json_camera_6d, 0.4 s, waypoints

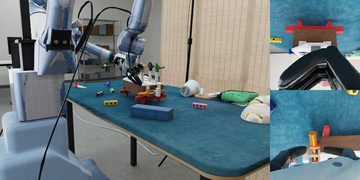R 17 -26 1046, 33 88 33, -40 -19 90, 31, tips -7 95 118, -23 118 144, -25 79 89, -39 79 74, -58 82 68. L -34 -98 1332, 38 69 -61, 89 -9 46, 18, tips 2 99 116, 24 115 143, 24 77 86, 39 75 74, 56 75 66. Camera 266, 0 -98 -18
{"right": {"position": [0.017, -0.026, 1.046], "rotation": [-0.858, 0.425, -0.289, -0.397, -0.192, 0.897], "gripper": 0.031, "thumb": [-0.007, 0.095, 0.118], "index": [-0.023, 0.118, 0.144], "middle": [-0.025, 0.079, 0.089], "ring": [-0.039, 0.079, 0.074], "little": [-0.058, 0.082, 0.068]}, "left": {"position": [-0.034, -0.098, 1.332], "rotation": [-0.261, 0.717, 0.647, 0.886, -0.088, 0.456], "gripper": 0.018, "thumb": [0.002, 0.099, 0.116], "index": [0.024, 0.115, 0.143], "middle": [0.024, 0.077, 0.086], "ring": [0.039, 0.075, 0.074], "little": [0.056, 0.075, 0.066]}}

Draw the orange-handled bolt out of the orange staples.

{"right": {"position": [0.026, -0.005, 1.053], "rotation": [-0.812, 0.489, -0.319, -0.444, -0.161, 0.882], "gripper": 0.037, "thumb": [-0.007, 0.095, 0.117], "index": [-0.023, 0.118, 0.144], "middle": [-0.025, 0.079, 0.089], "ring": [-0.039, 0.079, 0.074], "little": [-0.058, 0.082, 0.068]}, "left": {"position": [-0.034, -0.098, 1.332], "rotation": [-0.261, 0.715, 0.649, 0.887, -0.089, 0.454], "gripper": 0.000, "thumb": [0.002, 0.098, 0.117], "index": [0.024, 0.114, 0.143], "middle": [0.024, 0.077, 0.086], "ring": [0.039, 0.075, 0.074], "little": [0.056, 0.075, 0.066]}}
